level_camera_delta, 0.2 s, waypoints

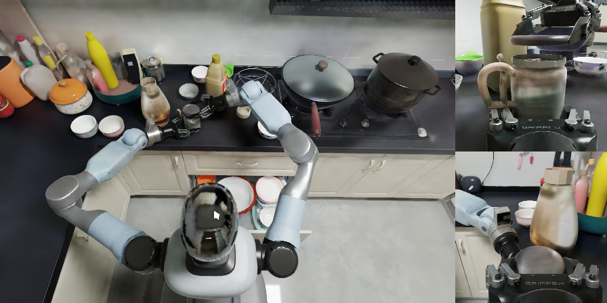R -148 847 788, -92 39 -1, -2 -1 100, 78. L -132 952 796, 85 20 49, 50 0 -87, 69. Camera 980, 2 83 55, 100 -3 0

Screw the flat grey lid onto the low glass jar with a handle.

R500510503499500501459 L500500500500500500460
